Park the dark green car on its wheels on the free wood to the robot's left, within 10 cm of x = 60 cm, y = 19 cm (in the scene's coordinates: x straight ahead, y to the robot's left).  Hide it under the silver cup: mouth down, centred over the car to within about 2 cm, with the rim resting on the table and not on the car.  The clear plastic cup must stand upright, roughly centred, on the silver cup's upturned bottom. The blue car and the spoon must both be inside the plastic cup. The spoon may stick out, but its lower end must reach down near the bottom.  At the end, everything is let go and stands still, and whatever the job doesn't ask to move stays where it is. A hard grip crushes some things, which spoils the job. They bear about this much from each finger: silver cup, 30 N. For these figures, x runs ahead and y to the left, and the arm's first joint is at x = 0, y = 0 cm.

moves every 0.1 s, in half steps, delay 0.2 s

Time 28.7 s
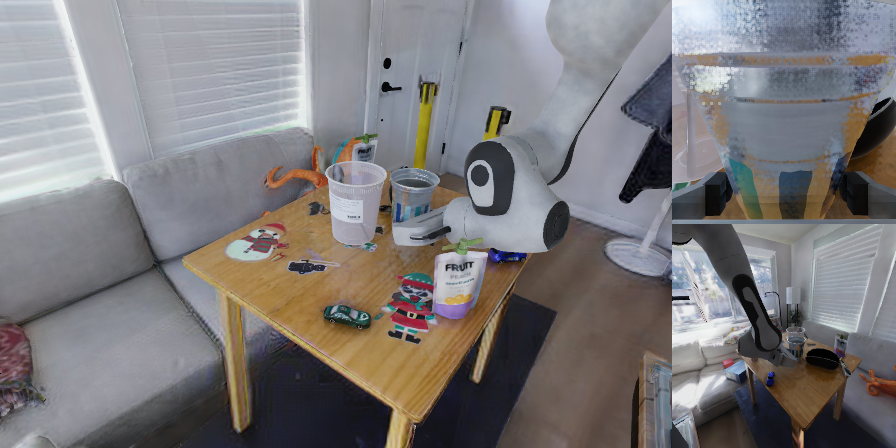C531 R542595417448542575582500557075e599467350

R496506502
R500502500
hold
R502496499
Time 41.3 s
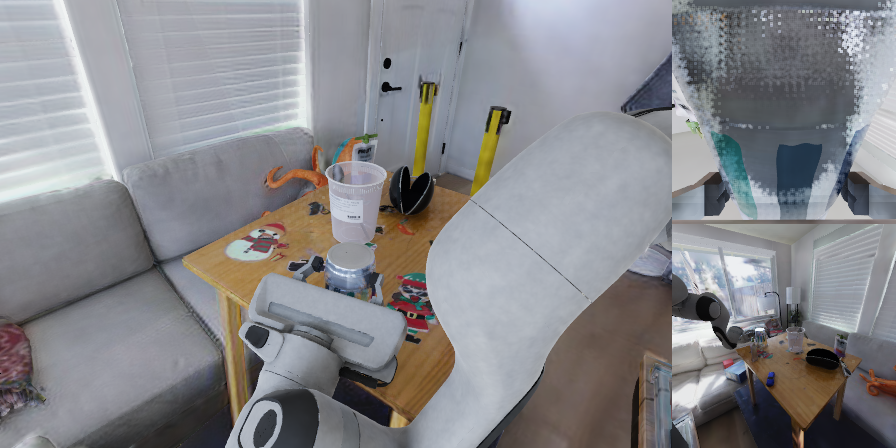C531 R506576353538457582409501542076e573526311

R483448459496502502500
R488420475486502507500
R497400493475504512500
R514398535453502522500
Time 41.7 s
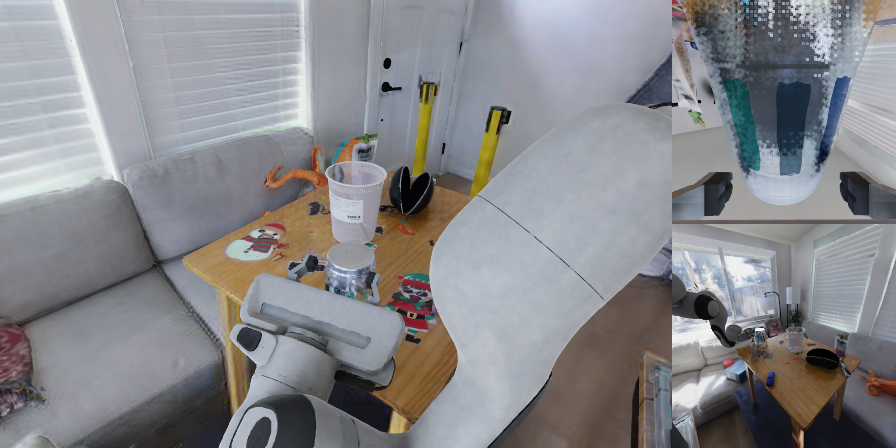C531 R504572349537458583409500540076e573522310

R531406574433502532500
R550426609416500542500
R564442625407500546500
R572462629402500551500e625270633
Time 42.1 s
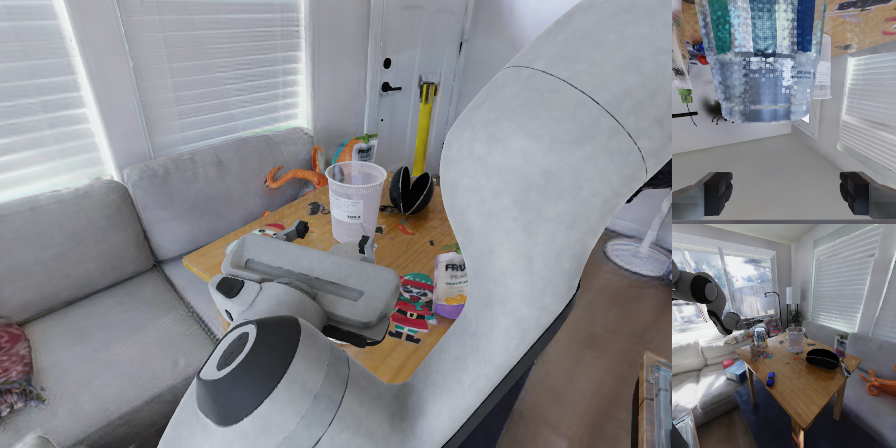C531 R502559352539481590408500540076e575503315

R577476625402500551500e645298619
R575488617405500552500
R572496610404500550500
R565504604403500548500
